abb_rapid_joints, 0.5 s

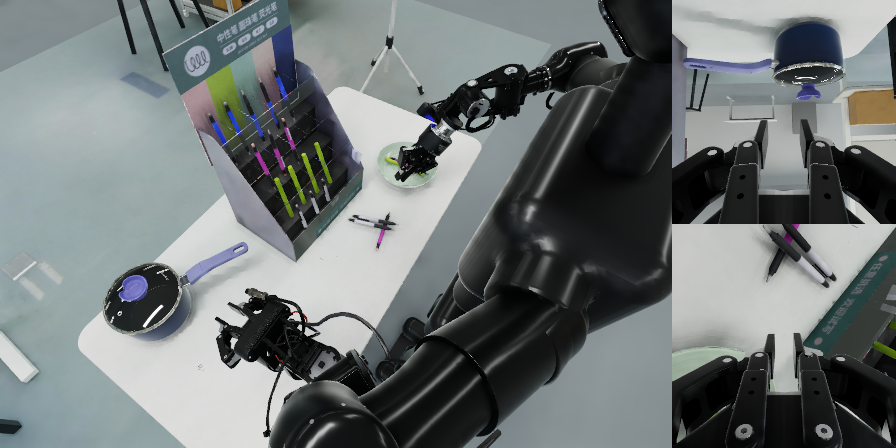R joints 30 -51 35 104 -25 8 -40, 333 -198 102, 33 43 -84, 57 62 54, 18. L joints -105 67 75 -119 76 44 28, 389 388 225, 89 4 -46, -3 100 3, 30. Camera 103 451 860, 32 -45 -84, -82 -58 0
T_ROB_R: MoveAbsJ [29.8,-51.0,34.7,104.0,-25.5,8.4,-40.5], vmax, fine, tool0;
T_ROB_R: g_MoveTo 18.4;
T_ROB_L: MoveAbsJ [-105.3,66.9,74.6,-118.5,76.2,44.3,28.0], vmax, fine, tool0;
T_ROB_L: g_MoveTo 30.1;

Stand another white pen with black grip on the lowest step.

T_ROB_R: MoveAbsJ [70.5,-31.9,-8.7,99.1,-26.7,8.7,-44.3], vmax, fine, tool0;
T_ROB_R: g_MoveTo 17.5;
T_ROB_L: MoveAbsJ [-100.2,74.1,72.3,-118.1,81.3,41.5,28.3], vmax, fine, tool0;
T_ROB_L: g_MoveTo 30.2;
